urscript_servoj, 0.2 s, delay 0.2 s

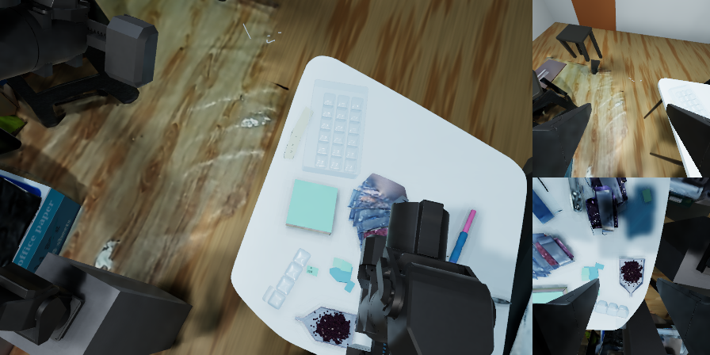R joints 12 76 56 -72 0 89, 195 -186 99, -4 -1 -100, -97 -23 4, 66. L joints 1 70 74 -44 -1 -1, 353 238 284, 76 2 -64, 4 -100 1, 86. Camera 134 -69 683, 29 15 -94, 44 -90 0
servoj([0.2173, 1.3327, 0.9735, -1.2483, 0.0012, 1.5588]) # right
rq_move(59) # right
servoj([0.0114, 1.2250, 1.2954, -0.7718, -0.0114, -0.0244]) # left
rq_move(0) # left

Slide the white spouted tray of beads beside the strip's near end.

halt
